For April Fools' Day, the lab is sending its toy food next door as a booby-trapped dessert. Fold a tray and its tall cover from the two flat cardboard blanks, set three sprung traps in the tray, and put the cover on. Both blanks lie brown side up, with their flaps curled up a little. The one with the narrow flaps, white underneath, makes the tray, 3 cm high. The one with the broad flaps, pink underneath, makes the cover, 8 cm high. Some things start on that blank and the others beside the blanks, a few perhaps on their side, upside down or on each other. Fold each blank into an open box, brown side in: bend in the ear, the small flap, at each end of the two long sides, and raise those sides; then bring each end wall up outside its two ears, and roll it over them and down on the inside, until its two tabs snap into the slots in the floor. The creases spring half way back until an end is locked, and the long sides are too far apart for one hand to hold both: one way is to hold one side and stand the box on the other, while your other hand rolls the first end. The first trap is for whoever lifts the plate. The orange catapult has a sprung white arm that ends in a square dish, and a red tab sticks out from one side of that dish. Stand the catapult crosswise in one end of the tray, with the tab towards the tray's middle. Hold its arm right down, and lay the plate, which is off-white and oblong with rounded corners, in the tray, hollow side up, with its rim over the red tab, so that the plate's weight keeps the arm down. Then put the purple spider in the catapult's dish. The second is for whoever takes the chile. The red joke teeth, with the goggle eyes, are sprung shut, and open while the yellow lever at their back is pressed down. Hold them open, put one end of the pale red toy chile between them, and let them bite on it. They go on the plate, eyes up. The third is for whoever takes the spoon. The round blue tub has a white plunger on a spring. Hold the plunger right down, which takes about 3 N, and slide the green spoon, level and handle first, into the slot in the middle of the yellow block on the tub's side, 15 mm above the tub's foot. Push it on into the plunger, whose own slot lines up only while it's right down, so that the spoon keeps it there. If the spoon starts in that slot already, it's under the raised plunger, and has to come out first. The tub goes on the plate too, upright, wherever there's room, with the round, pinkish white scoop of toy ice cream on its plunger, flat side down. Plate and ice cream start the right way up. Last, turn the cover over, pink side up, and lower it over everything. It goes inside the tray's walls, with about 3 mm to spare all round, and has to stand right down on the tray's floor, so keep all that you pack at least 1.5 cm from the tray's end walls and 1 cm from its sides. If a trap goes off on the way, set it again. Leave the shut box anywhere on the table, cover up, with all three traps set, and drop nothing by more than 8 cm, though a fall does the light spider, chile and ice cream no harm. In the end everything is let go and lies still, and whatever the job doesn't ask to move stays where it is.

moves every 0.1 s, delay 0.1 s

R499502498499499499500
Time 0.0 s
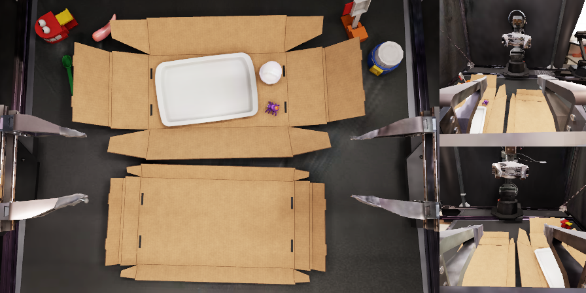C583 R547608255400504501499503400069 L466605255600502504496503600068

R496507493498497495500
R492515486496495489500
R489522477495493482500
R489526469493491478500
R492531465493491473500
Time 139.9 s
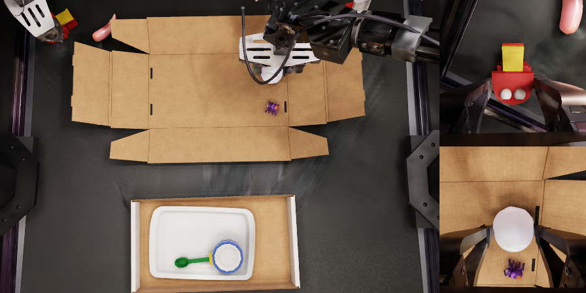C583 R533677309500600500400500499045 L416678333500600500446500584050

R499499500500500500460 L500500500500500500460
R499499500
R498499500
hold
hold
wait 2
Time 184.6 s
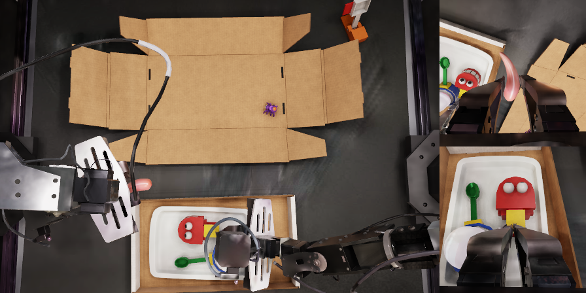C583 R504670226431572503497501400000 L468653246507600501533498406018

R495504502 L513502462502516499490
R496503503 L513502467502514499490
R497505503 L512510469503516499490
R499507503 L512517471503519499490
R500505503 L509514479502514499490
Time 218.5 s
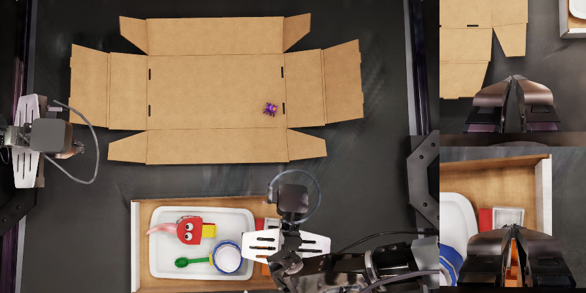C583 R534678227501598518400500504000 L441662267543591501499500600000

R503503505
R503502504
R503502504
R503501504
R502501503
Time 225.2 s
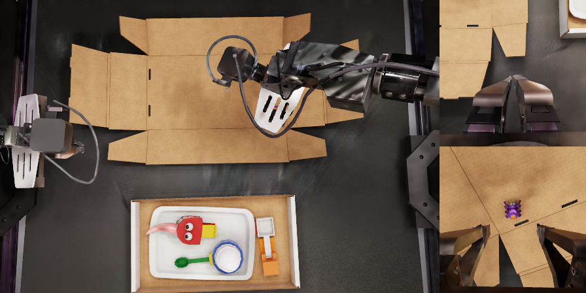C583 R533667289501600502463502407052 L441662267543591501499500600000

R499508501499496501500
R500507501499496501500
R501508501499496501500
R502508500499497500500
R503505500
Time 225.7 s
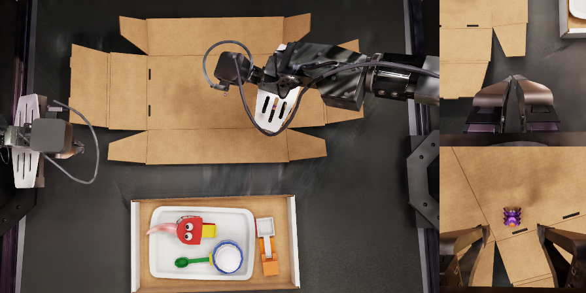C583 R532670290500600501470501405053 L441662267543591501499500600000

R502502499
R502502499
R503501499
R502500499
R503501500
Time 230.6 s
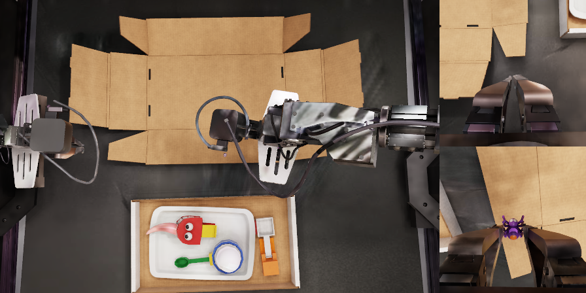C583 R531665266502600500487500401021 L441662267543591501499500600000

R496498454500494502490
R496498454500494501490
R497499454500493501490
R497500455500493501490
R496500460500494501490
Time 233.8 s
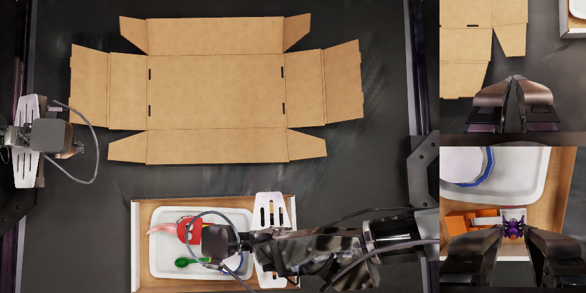C583 R527670228499600500504500400021 L441662267543591501499500600000

R505514502
R505510502
R505509502
R504510502
R505512503
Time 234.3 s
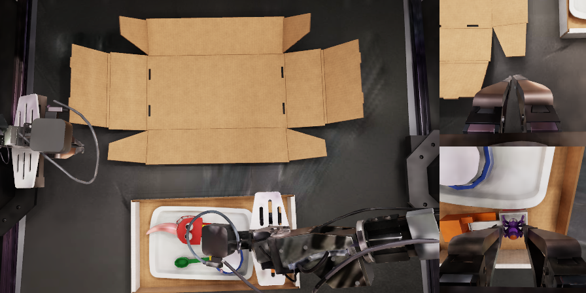C583 R527673228499600500504500400021 L441662267543591501499500600000

R504509502
R505506503
R505505502
R505504502
R505504503
R504504503
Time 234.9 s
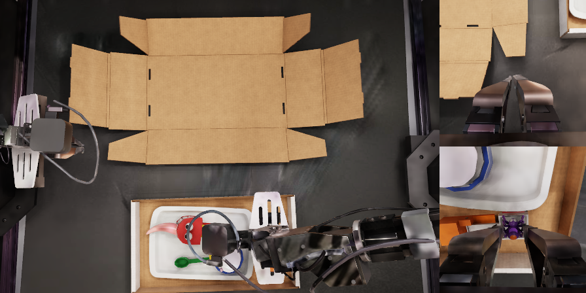C583 R527675228499600500504500400021 L441662267543591501499500600000

R504503502
R502502501
hold
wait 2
R501500501500500500514
R500500501500500500510
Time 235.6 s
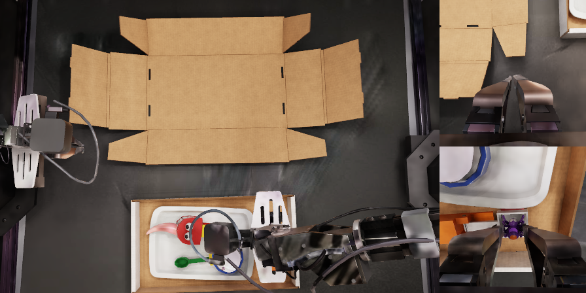C583 R529676228500600500504500400021 L441662267543591501499500600000

R500500501500500500508
hold
hold
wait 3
R499486499
R499473499
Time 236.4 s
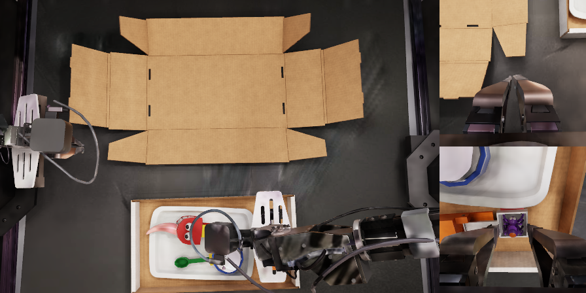C583 R529676228501600500504500400031 L441662267543591501499500600000

R498456499500500502500
R494443498499500506500
R504452508499500509492
R514465518499500510492
R521476522500500510495
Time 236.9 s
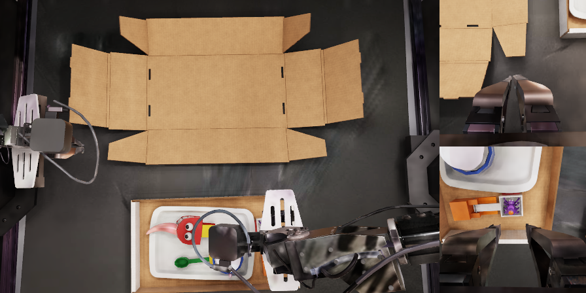C583 R531661230497600500504500400026 L441662267543591501499500600000

R524485527500500509495
R527493528500500509495
R527496529500500508500
R528497529501500508495
R528498530501501508495
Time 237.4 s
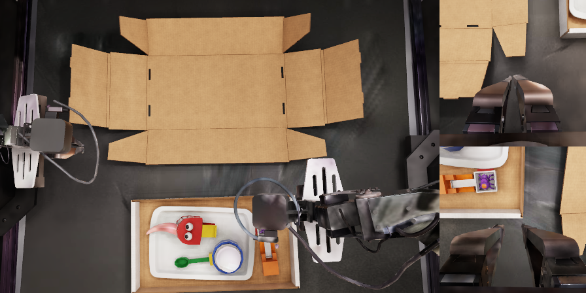C583 R542656242484599499504500400018 L441662267543591501499500600000

R528499529500500508500
R529500529500501507495
R529500529500501507500
R528500528500501507500
R529501528500501507500
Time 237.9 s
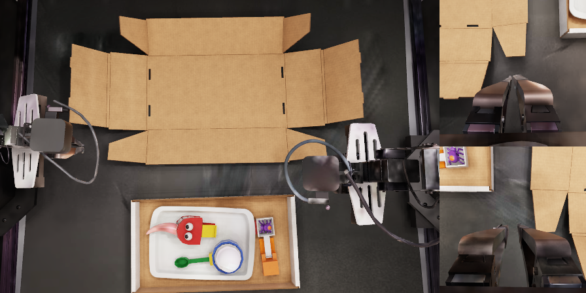C583 R555655255473596500505501400010 L441662267543591501499500600000

R527503527499502506500
R524504523499502505500
R518503519499502505500
R512507513499501504491
R508512509499501503491
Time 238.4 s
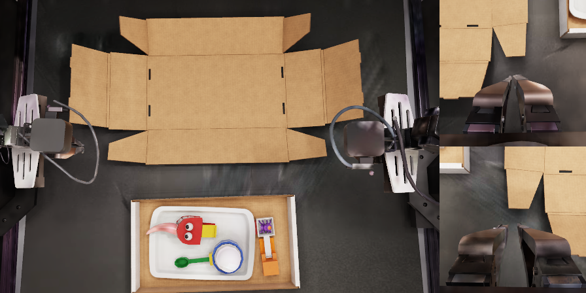C583 R565656266464593500504502400005 L441662267543591501499500600000

R505513506499501503500
R503512504
R503510504499501502500
R503510503
R503510504499501501500
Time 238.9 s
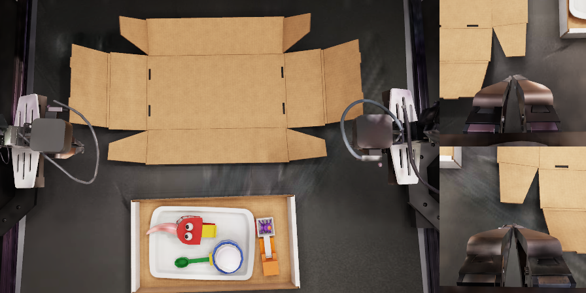C583 R567659269459591500504502400000 L441662267543591501499500600000

R502510503498501501500
R502509502
R502507501
R501504500
R501504499
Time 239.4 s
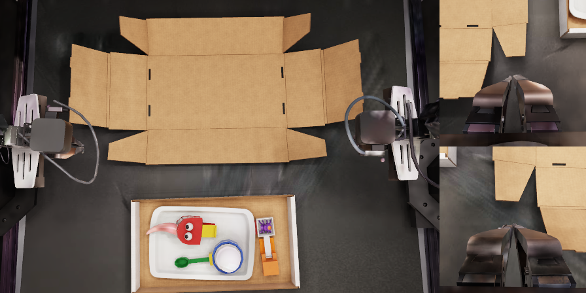C583 R568661270457590500504502400000 L441662267543591501499500600000

R501504498
R500504499
R500503499
hold
hold
hold
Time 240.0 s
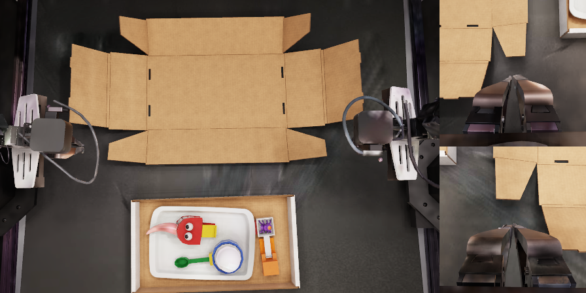C583 R568662270458591499504501400000 L441662267543591501499500600000

hold
R496509501 L503509500
R494518501 L506518500
R493525500 L506526499
R493526498 L506528498
R492526498 L506528498
R493527497 L507528499
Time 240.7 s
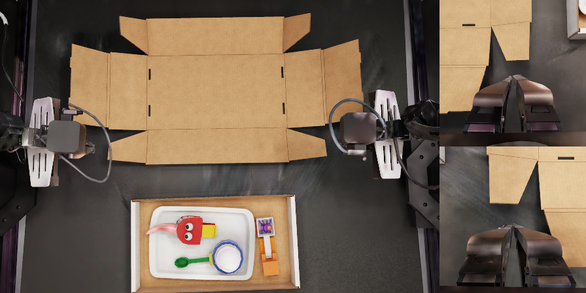C583 R565671270458591499503500400000 L444670267543590501499500600000

R487515498 L512516499
R482503498 L517504499
R478490500 L521491501
R476483504 L523483504
R478480504 L522480505
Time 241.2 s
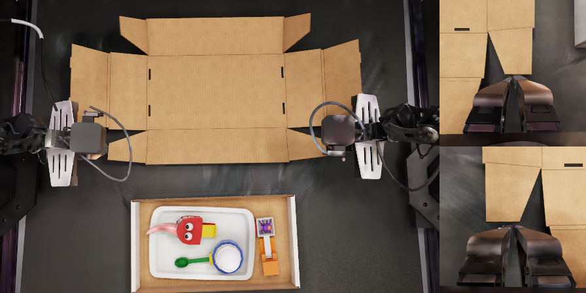C583 R559674270459591499502500400000 L450674267542591500498501600000

R478478506 L521479506
R477479506 L523480507
R475480507 L524481508
R475482507 L524483508
R475483507 L524483508
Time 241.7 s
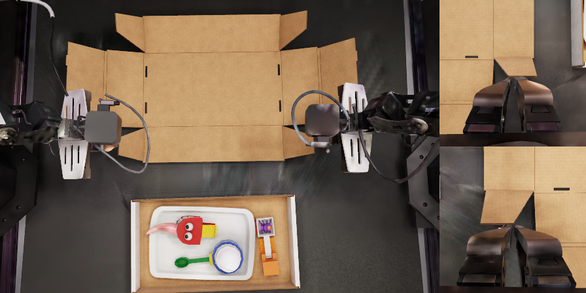C583 R551667273459591499502500400000 L458667271542591500498501600000

R483488505 L517487505
R490491502 L510492503
R504490502 L496491503
R513488503 L487489505
R514487504 L485489505
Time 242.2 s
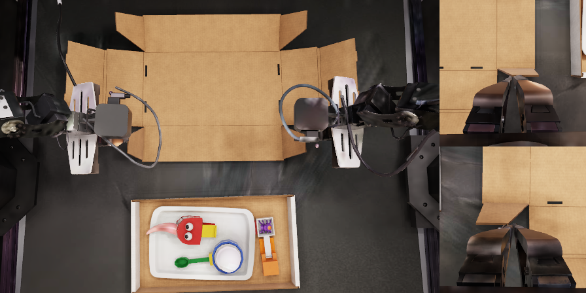C583 R547664275459591498503500400000 L461664272542591500499501600000

R516479504 L484481506
R515467503 L484470504
R510473502 L489475503
R503484503 L497484503
R498491503 L501493503
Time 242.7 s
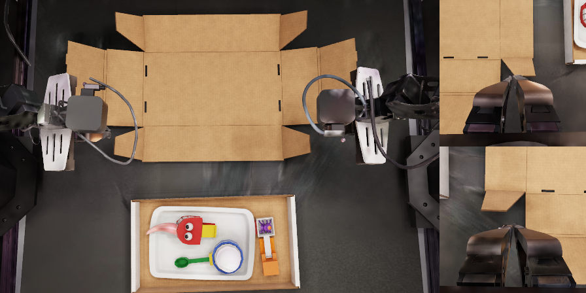C583 R553657275460591498504499400000 L455656273541591499500501600000

R498493503 L503494504
R497492503502501503500 L503494504
R497493502502501503500 L503494503
R498495502 L502496503
R499498501 L501497501
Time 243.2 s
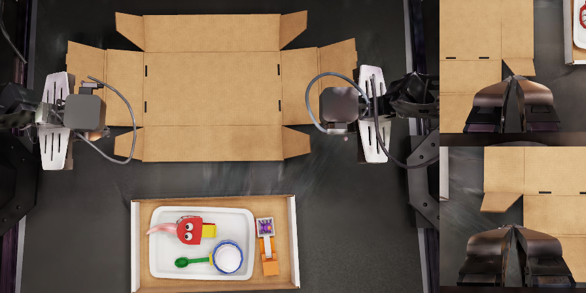C583 R553655276458591499503500400000 L455655273542591500500500600000

L501499501
hold
hold
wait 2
R500501499502495500514 L514499505
R500502498504490500507 L528499510
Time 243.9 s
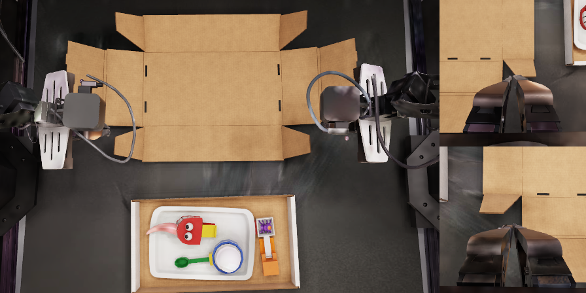C583 R553655276457590500503502400002 L456654274542591501499500600000

R499502498506487501500 L537499512
R500503497506486501500 L540499512
R500504496506486501500 L541499511
R500504495506486501505 L541499510
R500505495505486501508 L540499510500501501500
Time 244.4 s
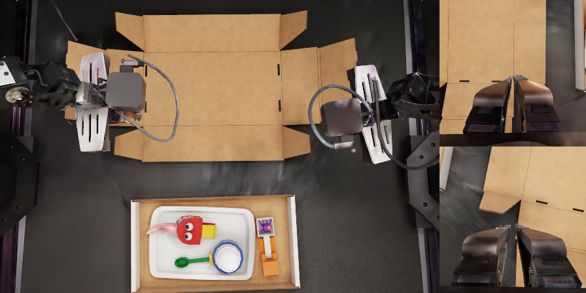C583 R552655277455589500522511403006 L471654281542591501498500600000

R500504494505485501507 L540499510
R500505495506486501500 L540499510
R501505495506486501505 L539504509
R501505494506486500505 L539508509
R500504494505486500500 L537511508500502501500
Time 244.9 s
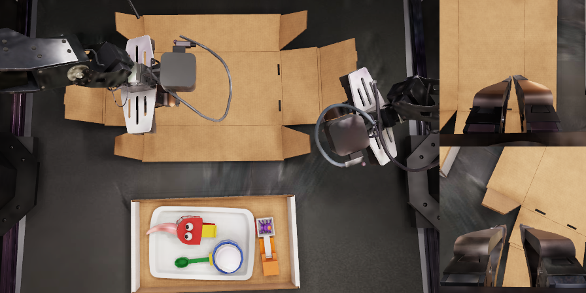C583 R552655276453588499542522412016 L488655288541591501498500600000

R500504494505486501505 L526521505
R500505494505486501500 L515532501
R501505495505487501500 L508536498
R501505495506485501505 L504539497
R501506495507484500505 L499542495
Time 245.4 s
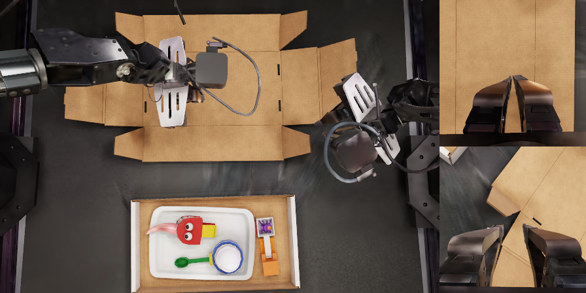C583 R551656274451587498559532426022 L498666292541591501498500600000

R502506496505488500500 L496534495
R502506496505486500505 L496527495
R501506495506483501500 L496524494
R501508495507481501507 L495516494
R501509495508481500505 L496507494
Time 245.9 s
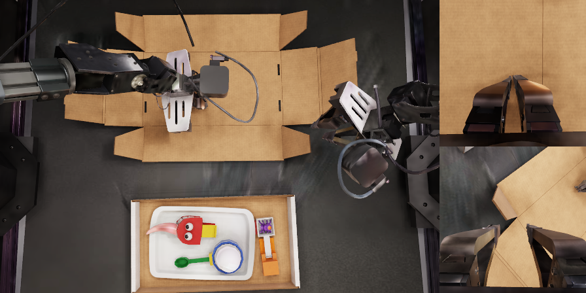C583 R550656273448586495575542449031 L498679292541591501498500600000

R501510495508482500507 L496503494
R502510495508481500505 L495502494
R501510494507481500507 L495503494
R500511494507481500505 L495502495
R497516494505486500505 L495502495
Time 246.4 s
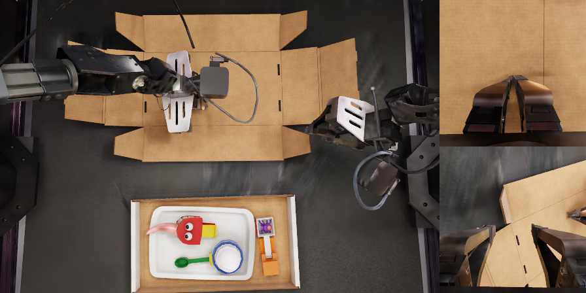C583 R549658272447585492584551481041 L498679292542591501498500600000

R496519495503490500500 L495502495
R496520495501494499500 L496502495
R498517494500495498500 L496502495
R498514494499497498500 L496502495
R498514493 L498501497
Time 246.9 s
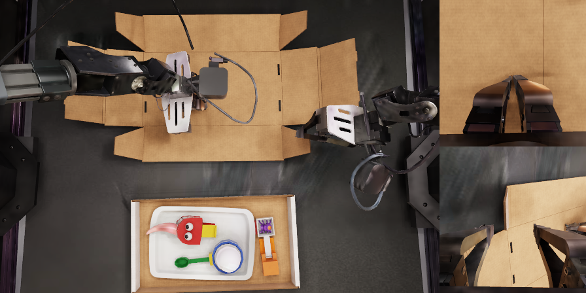C583 R546663272447584491585553495045 L498679292542591501498499600000

R498512493 L498502497
R498512493 L498502497
R497511494 L498501497
R499509494 L498501497
R500507495 L499501497
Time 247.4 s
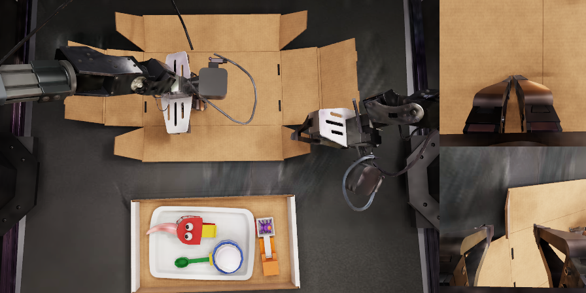C583 R545667271448585491585552495045 L498679291542591501498499600000

R501504495 L499501497
R501504495 L498502497
R501503495 L498502497
R501503495 L499501498
R502503496 L499501497
R502503498 L499501498
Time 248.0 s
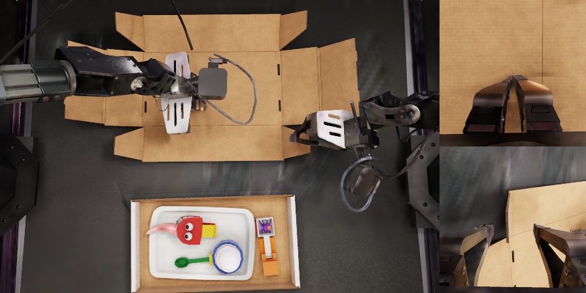C583 R545667271448585490585552496045 L498679291542591501498499600000

R501501498 L499501498
L499501497
L499501498
R502501499 L500501498
L499501498
hold
L500501498
R500500501501500500460 L499501498
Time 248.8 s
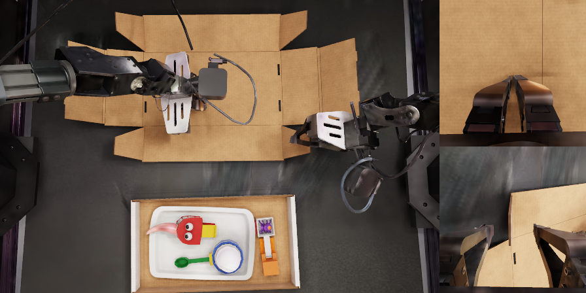C583 R545668270449585489586551496045 L498679291542591501499499600000

R500500501501500500460 L499501498
R499499501500500501470 L499501498
R499499500500500501490 L499501498
L500501498
hold
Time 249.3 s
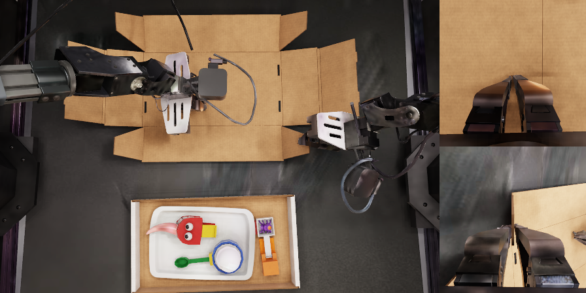C583 R545668270449585489586551496003 L498680291542591501499500600000

L499501499
L499501498
L499502498
L500501498
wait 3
L500501498
hold
R500496507494500500498 L500501498
R501493512489500500498
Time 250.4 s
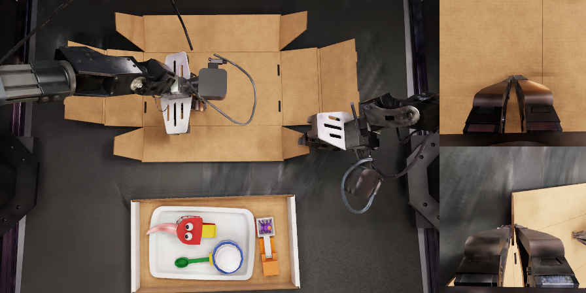C583 R545668270449585489586551496003 L498679291542591501499500600000

R499491515486501500498 L499502499
R498493511490501500498 L499502499
R497494512492502501498 L499502499
R497495512493502501498
R497495514493502501498
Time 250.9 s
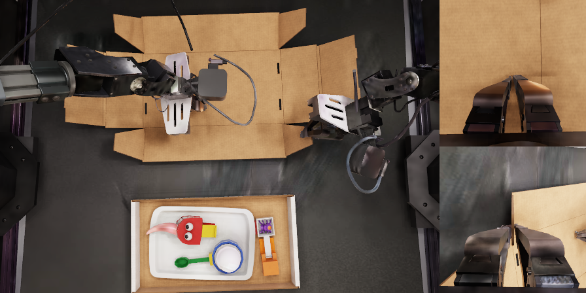C583 R546666273450583475586549490003 L498679291542591501499499600000

R497495514493502501498 L499502499
R497495515493502501498
R497495516493503501498 L500502499
R497495513494503501498 L500502499
R497495510497503501498 L500502500
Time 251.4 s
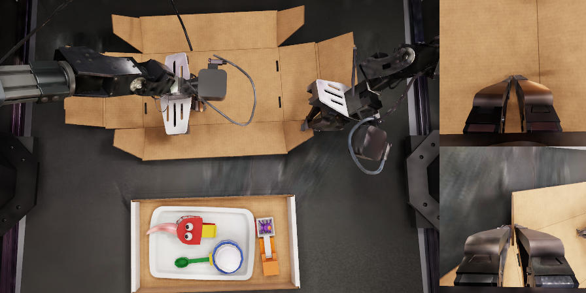C583 R546665276450580467587548485003 L497679291542591501499500600000

R497496509
R496496508 L500502500
R497497508 L500502499
R497497508
R497497507 L500502500
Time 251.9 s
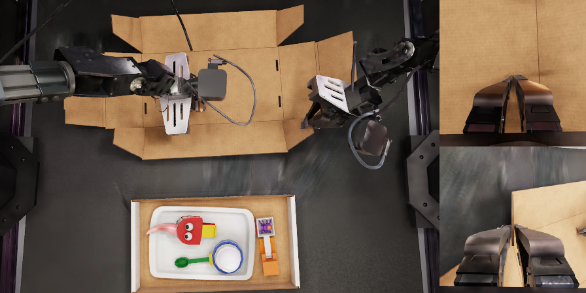C583 R546665277450580466587547484003 L497679291542591501499500600000

R497497505 L500502500
R498498502
R498498501 L501502498
R498499500 L500502499
R498498500 L500502499
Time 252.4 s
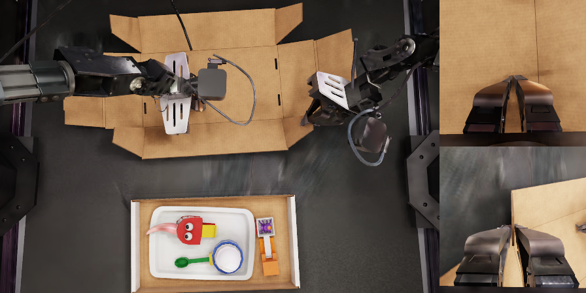C583 R546665278449579466586548483003 L497679291542591501499499600000

R498499501500500500528 L501502499
R498499501500500500528
R501501497499500500520
R503503494
R504504494
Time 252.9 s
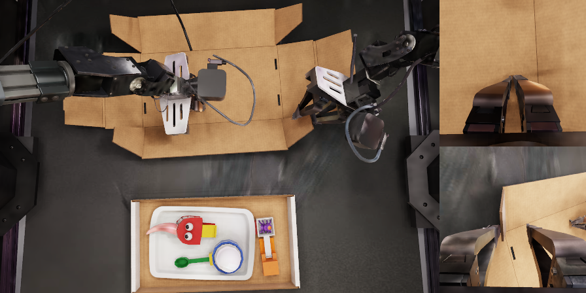C583 R544663280447579468585549481030 L497680291541591501499500600000

R504504495
R504503496
R502502497
R501501498
R507485508499502499500 L500482499
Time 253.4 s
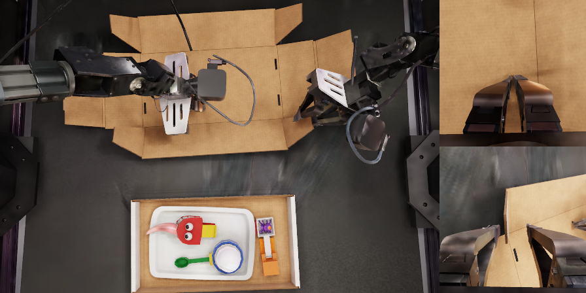C583 R545664279448579467585549481030 L497680291541591501499500600000

R515469517498504497500 L500461500
R506468524498509497500 L499449501503500498514
R495476525499512497500 L502443505506499495509
R488484520499512497500 L503448506507499494506
R484487519498513497494 L505451499510499493511
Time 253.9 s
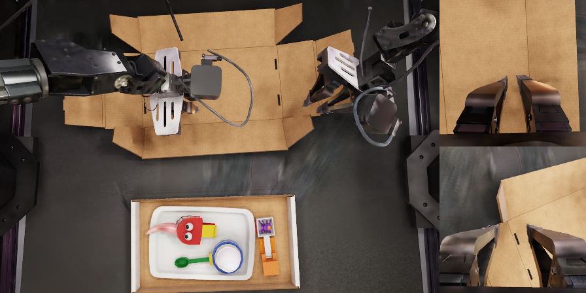C583 R547656285449580469585542469030 L494668289539592502499498600010

R481490519497513496494 L507451493512499492512
R481493516497511496500 L506456488512500492507
R481493516498511496500 L508470478512501493513
R481493516498512497500 L510482472512500493512
R480493515498511497500 L512488466511500493507
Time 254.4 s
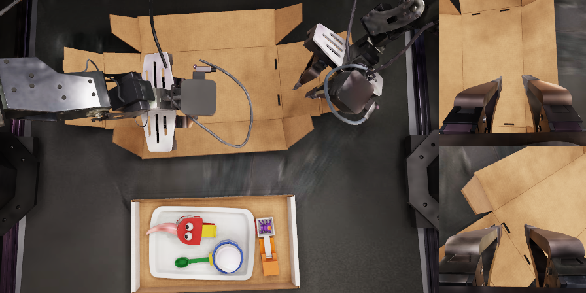C583 R542654292450583474580533450024 L495654283544588516497484599028

R479494516498512497493 L512501470512501493514
R480494516498513496493 L511514476513500493513
R482494515498512497500 L509519483512501494508
R482497515498513497500 L507528487510502496500
R480499516498515497500 L507532493507502497500
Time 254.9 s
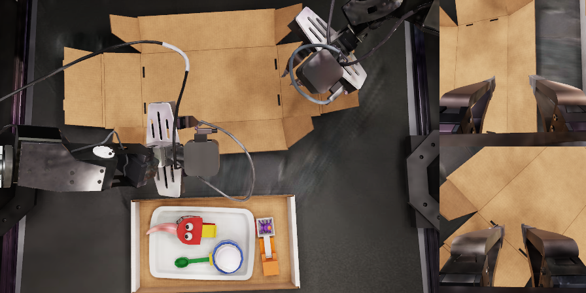C583 R536654297452585479571523433018 L498659270550581531493468595045

R484498512499511498500 L505525498504502498500
R485501510498512498494 L504512500503502499500
R484504511497515497494 L504502501
R484509511497518497494 L504499501
R485513509498518497500 L503499501
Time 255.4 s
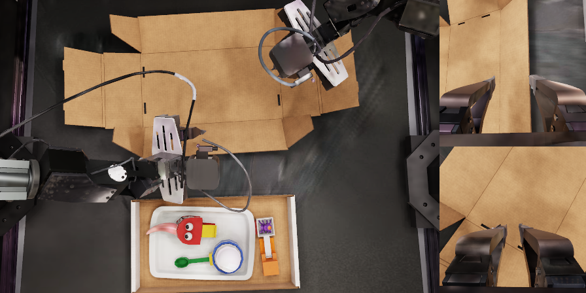C583 R531658302455588484555513417012 L499667269551579534495463593045

R488517507498519497500 L503498500
R490520505497519497500 L503498501
R492521503498518498500 L503498501
R495520501498515498500 L503498501
R496517500499512499500 L503498501
